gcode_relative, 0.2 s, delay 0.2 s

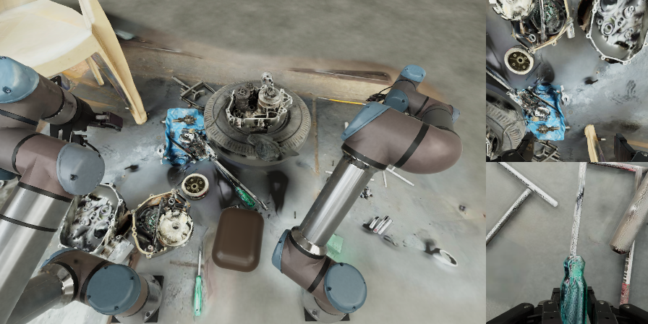R 663 -640 94, 0 0 -100, 6 100 0, 30. L 373 356 428, 46 -2 -89, 1 100 -1, 88. Camera -112 -13 980, 56 -2 -83, -1 -100 2

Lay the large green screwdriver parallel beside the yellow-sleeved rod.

T1 G91 G1 X21.4 Y5.0 Z-0.4 A0.0 B-0.1 C6.9 S0.0
